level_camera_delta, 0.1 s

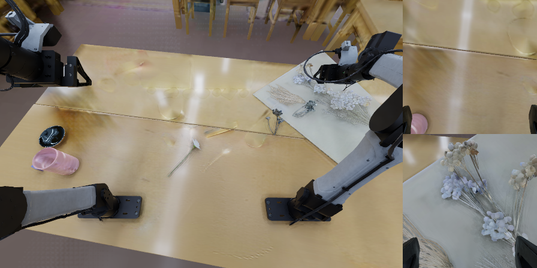R 507 489 519, 3 75 66, 100 -1 -3, 79. L -344 306 312, 3 89 45, 100 -2 -2, 98. Camera 617, -1 89 46, 100 1 0

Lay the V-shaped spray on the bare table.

R529502519504493502501 L500500500
